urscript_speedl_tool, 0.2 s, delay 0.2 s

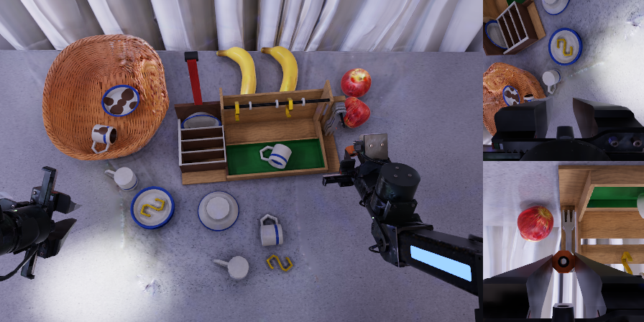R 250 692 320, -9 49 87, -99 0 -10, 24. L -283 602 161, 20 89 42, -26 46 -85, 26. Camera 804, 1 92 40, 100 -1 0

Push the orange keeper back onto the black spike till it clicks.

speedl(in_tool([-0.004, 0.003, 0.004, 0.00, 0.00, 0.00]), a=5) # right
rq_move(255) # right
speedl(in_tool([0.000, 0.000, 0.000, 0.00, 0.00, 0.00]), a=5) # left
rq_move(177) # left
